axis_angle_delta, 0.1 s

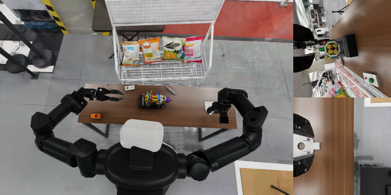R 378 -479 58, -1 0 -100, -2 100 0, 40. L 425 175 189, 9 -93 -36, 98 2 19, 23. Camera 4 -26 1327, 35 2 -94, 5 -100 -1

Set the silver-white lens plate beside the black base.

right position: 0.0 -0.1 -1.1; rotation: -0.99 0.00 -0.15 0.2; gripper: 3.9
left position: 0.0 0.0 0.0; gripper: 2.3
